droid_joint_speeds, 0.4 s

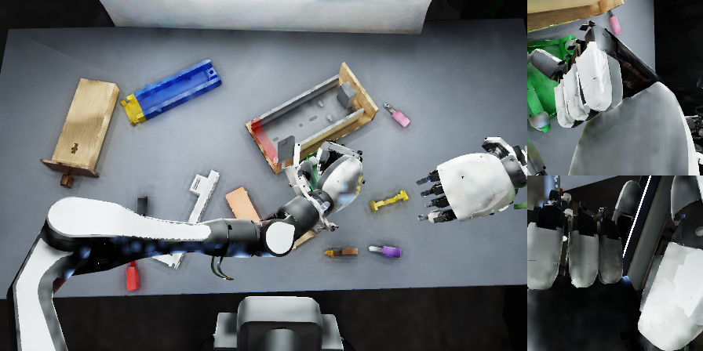R joints -49 -47 86 -89 90 -21, 314 -296 130, -49 -4 -87, 11 -99 -1, 34, tips 39 101 69, 40 44 76, 25 72 4, 39 72 -9, 55 69 -26. L joints 37 -101 69 121 32 12, 435 -76 35, 32 12 -94, 34 -94 0, 14, tips 31 -88 67, 31 -50 67, 17 -69 6, 32 -69 -7, 46 -70 -20. Camera 155 8 867, 29 2 -96, 0 -100 -2

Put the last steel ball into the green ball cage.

[0.00, 0.00, 0.00, 0.00, 0.00, 0.00, 0.61, 0.000, 0.000, 0.000, 0.000, 0.000, 0.000, 0.000, 0.000, 0.000, 0.000, 0.000, 0.000, 0.000, 0.000, 0.000, 0.03, -0.04, 0.06, 0.09, 0.01, -0.07, 0.60, 0.000, 0.000, 0.000, 0.000, 0.000, 0.000, 0.000, 0.000, 0.000, 0.000, 0.000, 0.000, 0.000, 0.000, 0.000]
